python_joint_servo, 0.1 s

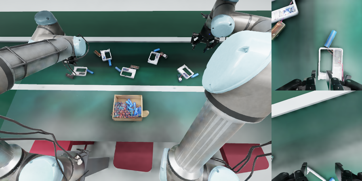R joints 74 -63 88 -116 -90 -179, 663 -355 117, 0 0 -100, -29 -96 0, 60. L joints 85 -67 105 -128 -90 -95, 583 393 63, 0 1 -100, -100 -2 0, 25. Camera 79 -25 766, 42 4 -91, 5 -100 -2
right.servo_j([1.293, -1.092, 1.537, -2.018, -1.571, -3.128])
right.gripper.move(0.060)
left.servo_j([1.491, -1.176, 1.834, -2.232, -1.569, -1.662])
left.gripper.move(0.025)

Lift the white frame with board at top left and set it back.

left.servo_j([1.481, -1.159, 1.841, -2.252, -1.570, -1.667])
